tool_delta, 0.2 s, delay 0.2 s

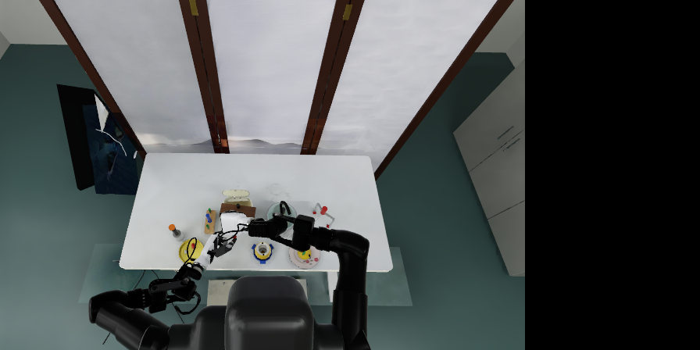R -92 1065 364, 0 100 1, -100 0 1, 26, tips -53 127 178, -58 175 195, -58 128 143, -77 133 132, -96 140 122. L -92 1096 339, 91 -16 38, -31 34 89, 14, tips 38 119 197, 41 171 209, 43 126 150, 64 130 145, 85 133 139. Camera 1269, 1 87 49, 100 -1 0

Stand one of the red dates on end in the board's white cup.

R523501524500500500498i500500500 L500500500500500500486t500500500i500500500
